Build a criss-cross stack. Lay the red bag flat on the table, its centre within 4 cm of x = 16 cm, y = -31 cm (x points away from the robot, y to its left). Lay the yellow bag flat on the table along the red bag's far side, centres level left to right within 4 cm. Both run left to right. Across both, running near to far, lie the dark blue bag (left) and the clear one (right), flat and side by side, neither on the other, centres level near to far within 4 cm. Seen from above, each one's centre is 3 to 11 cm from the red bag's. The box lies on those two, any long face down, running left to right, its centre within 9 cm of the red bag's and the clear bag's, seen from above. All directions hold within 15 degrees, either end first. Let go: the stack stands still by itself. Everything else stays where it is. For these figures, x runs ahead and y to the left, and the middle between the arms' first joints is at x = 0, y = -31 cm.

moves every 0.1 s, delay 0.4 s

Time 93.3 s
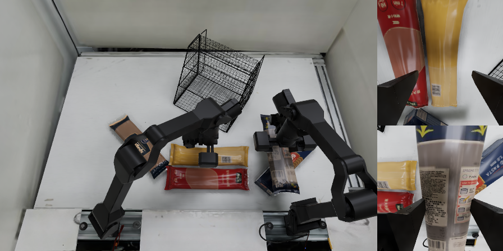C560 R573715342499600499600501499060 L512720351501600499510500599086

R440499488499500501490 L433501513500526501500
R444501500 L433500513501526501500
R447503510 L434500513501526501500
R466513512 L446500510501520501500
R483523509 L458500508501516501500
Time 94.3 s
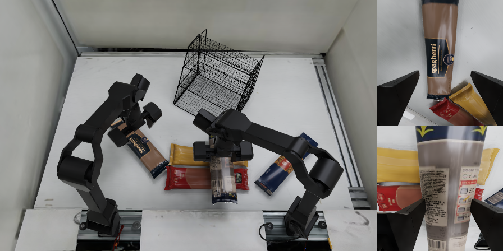C560 R528722339498600499600502499060 L454720363500600499577500564085

hold
R501510502 L498510499500499500500
R503520503 L497521498
R502523503 L497531499500499500500
R501520501 L497534499500499500500
R500512500500500500527 L498530499
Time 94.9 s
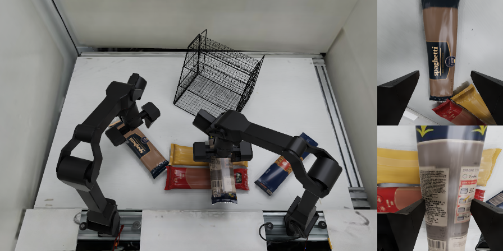C560 R528723338499600499600501499060 L454721363500600499576500565085

R500505500500500500527 L500525500
R500501499500500500522 L501521501
L500520500
L500513500500500500460
L500506501501500500460
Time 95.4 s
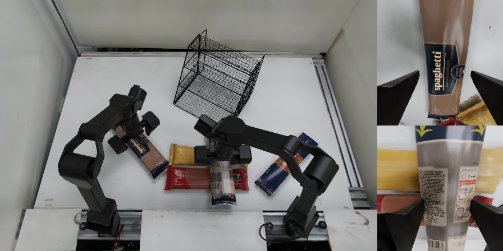C560 R529731339499600499600501499084 L453735362500600499575500566085

L500501501501500500465
L500500499500500501477
L500501500500500500479
L500501501500500500480
L500501500500500500480
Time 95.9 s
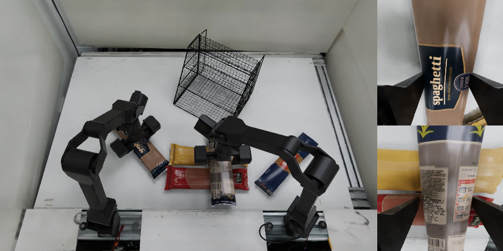C560 R529731339498600499600502499085 L453741362500600499575500566057

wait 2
R500487500 L500486499
R501473500 L500472499
R512456501500505500500 L504452498500501500490
R523449501500509500500 L508440496500503500490
R544466502500517500500 L529450487501511500490
R559487502500522500500 L548468480501519500490
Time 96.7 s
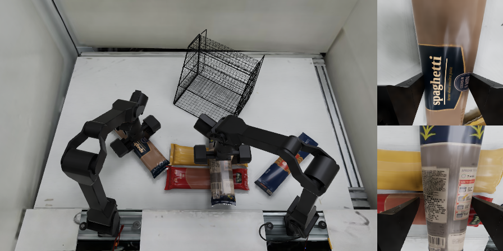C560 R529726339498600499600502499085 L453736362500600499575500566057

R567499503500525500500 L559486475501523500490
R567500504500526500500 L561493474501524499490
R567501503500526500500 L562498473500524499490
R567501503500526500500 L563498474500524499490
R565502503500525500500 L561500475500523500490
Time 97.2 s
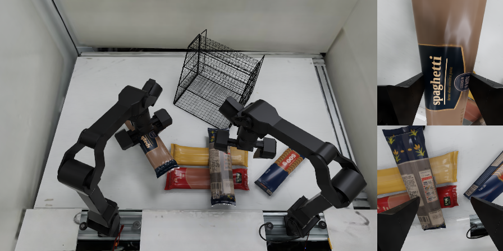C560 R551712340498600500595502470085 L469717355499600499588501547057

R562504503500524500500 L559502476501523500490
R545513502500517500500 L542512483501517500490
R528521502500510500500 L526520490500510499490
R511515501500504500500 L510514497500504499490
R504505500 L504503499
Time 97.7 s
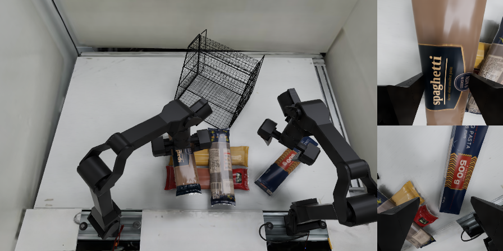C560 R584713342498600500573502432085 L500718341499600499600501508057

L501498500
L501498501
hold
L501498501
L500498500
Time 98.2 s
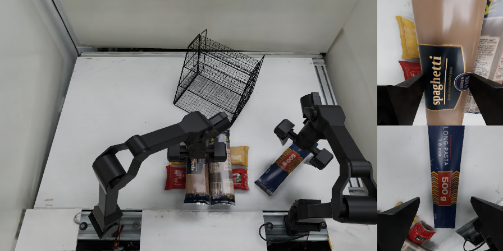C560 R591718342498600501566501425085 L506724339499600499600501499057

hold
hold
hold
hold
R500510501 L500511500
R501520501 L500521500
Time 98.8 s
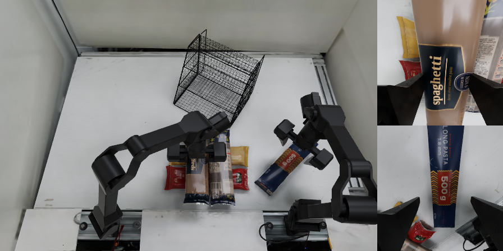C560 R591718342498600501566502425085 L506723339500600499600500499057

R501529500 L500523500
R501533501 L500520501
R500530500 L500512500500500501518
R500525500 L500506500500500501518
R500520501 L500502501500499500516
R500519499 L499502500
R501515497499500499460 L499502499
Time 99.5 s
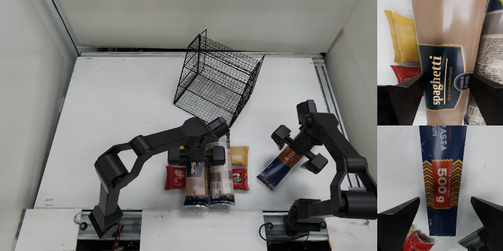C560 R591731342498600501566502425085 L506732339500600499600500499058

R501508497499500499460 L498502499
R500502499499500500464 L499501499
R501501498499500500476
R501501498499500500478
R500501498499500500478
